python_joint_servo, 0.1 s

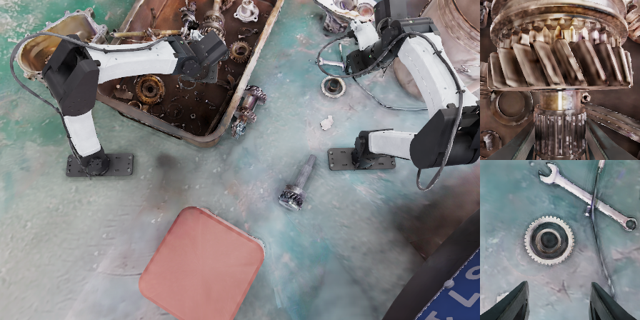R joints 5 67 54 -61 -5 -14, 236 -368 136, 28 10 -96, 34 -94 0, 47. L joints -57 111 78 -38 -21 -46, 280 76 63, 46 -6 -89, -14 -99 -1, 36. Camera -240 -30 894, 27 0 -96, -2 -100 -1
right.servo_j([0.083, 1.165, 0.947, -1.061, -0.079, -0.250])
right.gripper.move(0.047)
left.servo_j([-1.000, 1.935, 1.354, -0.671, -0.363, -0.798])
left.gripper.move(0.036)

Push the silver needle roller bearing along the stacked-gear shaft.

right.gripper.move(0.045)
left.servo_j([-0.974, 1.963, 1.393, -0.678, -0.356, -0.778])
left.gripper.move(0.031)
